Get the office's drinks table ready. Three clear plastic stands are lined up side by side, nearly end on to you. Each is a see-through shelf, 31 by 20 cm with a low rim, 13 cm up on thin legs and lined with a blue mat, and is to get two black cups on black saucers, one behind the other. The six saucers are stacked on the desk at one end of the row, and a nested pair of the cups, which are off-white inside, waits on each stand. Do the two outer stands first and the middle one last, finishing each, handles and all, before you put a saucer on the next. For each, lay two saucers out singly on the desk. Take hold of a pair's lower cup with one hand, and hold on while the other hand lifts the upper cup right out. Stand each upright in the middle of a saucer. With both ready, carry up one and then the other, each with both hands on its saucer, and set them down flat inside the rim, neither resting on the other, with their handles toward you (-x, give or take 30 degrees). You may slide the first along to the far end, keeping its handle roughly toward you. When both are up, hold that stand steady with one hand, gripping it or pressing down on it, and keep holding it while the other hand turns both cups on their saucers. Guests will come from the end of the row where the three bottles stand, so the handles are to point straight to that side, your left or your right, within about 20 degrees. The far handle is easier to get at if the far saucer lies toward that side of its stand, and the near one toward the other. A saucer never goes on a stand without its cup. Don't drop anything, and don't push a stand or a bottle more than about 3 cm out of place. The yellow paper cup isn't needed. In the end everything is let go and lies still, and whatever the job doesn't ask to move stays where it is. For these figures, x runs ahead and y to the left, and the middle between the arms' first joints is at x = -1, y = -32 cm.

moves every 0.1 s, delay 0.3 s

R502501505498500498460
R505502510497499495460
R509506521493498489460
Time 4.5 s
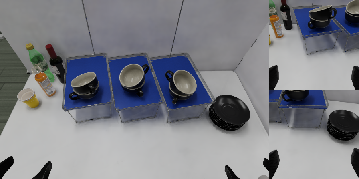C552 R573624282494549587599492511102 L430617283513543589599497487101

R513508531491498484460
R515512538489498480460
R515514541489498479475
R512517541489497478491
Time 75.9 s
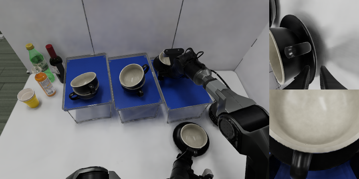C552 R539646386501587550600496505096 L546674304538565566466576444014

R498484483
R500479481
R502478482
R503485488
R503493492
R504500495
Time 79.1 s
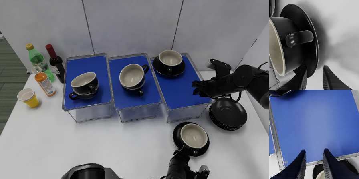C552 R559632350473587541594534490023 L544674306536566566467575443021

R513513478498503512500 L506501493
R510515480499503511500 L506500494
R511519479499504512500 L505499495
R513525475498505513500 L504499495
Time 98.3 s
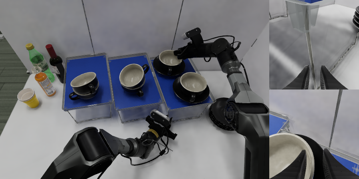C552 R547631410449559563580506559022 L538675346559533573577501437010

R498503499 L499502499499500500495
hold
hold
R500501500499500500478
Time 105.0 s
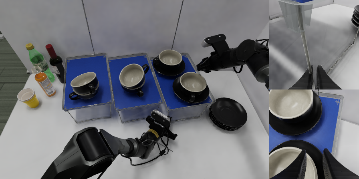C552 R564623376472579555591503541022 L538675345560533573577501436005

R502500493501492503500
R502500494501494503500
R502500494501494503500
R502502494501494503500
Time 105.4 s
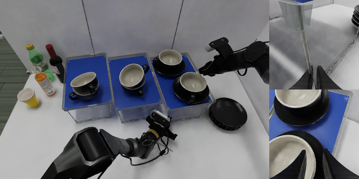C552 R566624373465579550585504552022 L538675345560533573577501436005

R502502495501495503500
R501500497500497502500
hold
hold
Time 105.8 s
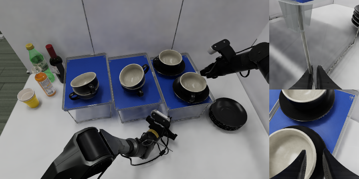C552 R567625371461579548581505558022 L538675345560533573577501436005

R500498502
R500498502
R500498502
R500498502
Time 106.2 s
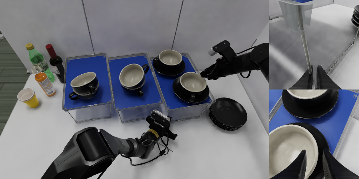C552 R567626370460579547580505560022 L538675345560533573577501436005

R500499502
hold
hold
hold
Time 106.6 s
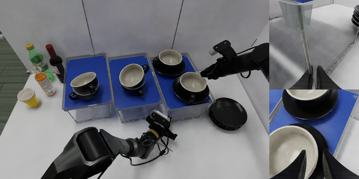C552 R567625370459578547580506559022 L538675345560533573577501436005

hold
R500504502501501500500
R499509503501502500500
R498518505500503501500
R496526505499504501500
R495525504499503501500
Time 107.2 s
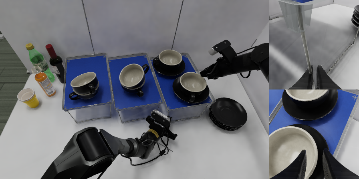C552 R567625371459578548581506559022 L538675345560533573577501436005

R495520502499503500500
R495511500
R495506499
R495504498
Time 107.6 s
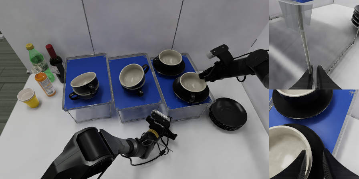C552 R567632373461577550583506555022 L538675345560533573577501436005

R496504498
R496504497
R496504497
R496504498499499500478
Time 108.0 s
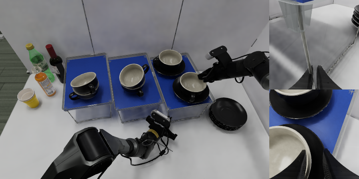C552 R567633373462577551584506554022 L538675345560533573577501436005

R498502499500500500478
R500501500500500500491
hold
hold
hold
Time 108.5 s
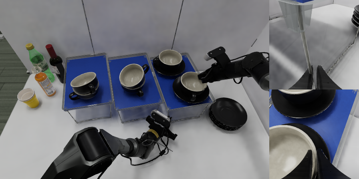C552 R566633373461577550583506555005 L538675345560533573577501436005

R501501498500503500496
R502501497500507500496
R504500495500514500496
R505501493499520500496
R505501490499523500496
R505501489499524500496
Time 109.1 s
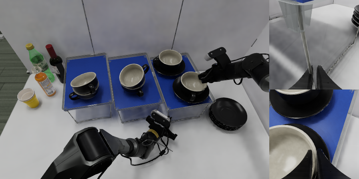C552 R566633372463577552586507550005 L538675345560533573577501436005

R505501488499525500496
R504501488499525500496
R504501487499525500496
R503501487499525500496
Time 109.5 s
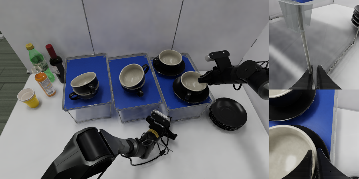C552 R568633370480577561597507523005 L538675345560533573577501436005

R502501487499526500496
R502501487499526500496
R502502487499526500496
R502502486499526500496
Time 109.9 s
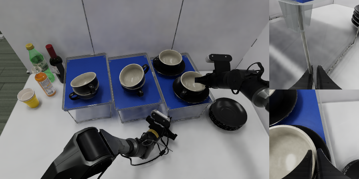C552 R569633367496577564600507498005 L538675345560533573577501436005

R502502485499527500496
R501501485498527500496
R501501485498528499496
R501501487498528499496
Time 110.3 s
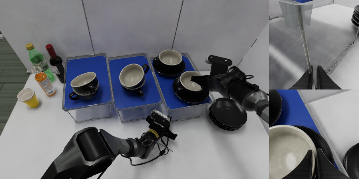C552 R569633364513577563595508470005 L538675345560533573577501436005

R501500489499525498496
R501500490499523498496
R502500493499516498496
R503500496499510498496
